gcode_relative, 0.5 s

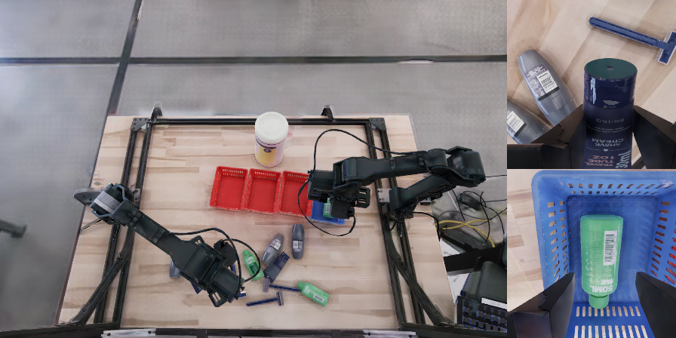R 22 -248 75, 1 0 -100, 16 99 0, 43. L -214 135 124, 0 0 -100, -83 -56 0, 29. Camera -302 3 1050, 41 1 -91, 0 -100 -1

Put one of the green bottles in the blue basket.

T1 G91 G1 X0.0 Y0.2 Z26.5 A0.2 B0.0 C-0.1 S57.2
T2 G91 G1 X0.0 Y0.0 Z0.0 A-0.1 B-0.1 C0.0 S17.9
